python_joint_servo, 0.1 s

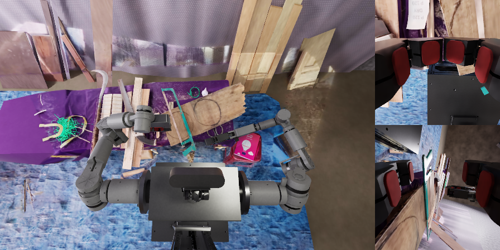R joints 131 -57 44 66 125 -84 -11, 282 -108 117, -26 93 -26, -18 22 96, 106. L joints -144 -88 155 -114 -56 122 -95, 367 209 97, 8 -1 -100, 0 -100 1, 1. Camera 31 31 1295, 29 0 -96, 1 -100 1
right.servo_j([2.291, -0.992, 0.768, 1.160, 2.180, -1.472, -0.196])
right.gripper.move(0.106)
left.servo_j([-2.518, -1.531, 2.704, -1.992, -0.975, 2.133, -1.655])
left.gripper.move(0.001)

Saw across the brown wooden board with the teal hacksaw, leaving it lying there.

right.servo_j([2.299, -1.071, 0.732, 1.076, 2.183, -1.463, -0.176])
left.servo_j([-2.503, -1.541, 2.730, -1.990, -0.946, 2.120, -1.660])
left.gripper.move(0.000)
